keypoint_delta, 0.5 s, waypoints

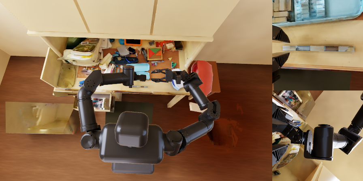R 116 947 414, -100 9 1, -6 -64 76, 41. L -45 1193 432, -1 100 0, -3 0 -100, 20. Camera 1231, 0 95 30, 100 0 0

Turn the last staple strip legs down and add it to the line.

R500500500500503497499497504 L452419484501499496501499505
